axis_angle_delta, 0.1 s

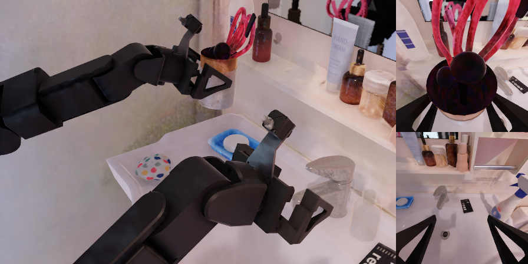R 443 -239 233, 92 -3 -39, -2 -100 3, 99. L 555 111 244, 93 -17 -32, -18 -98 0, 74. Camera 52 -587 636, 47 71 -52, 84 -55 0

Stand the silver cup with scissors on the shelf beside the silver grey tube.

right position: 0.1 0.1 0.2
left position: 0.8 -2.8 4.8; rotation: -0.10 -0.25 -0.96 7.2; gripper: 3.3
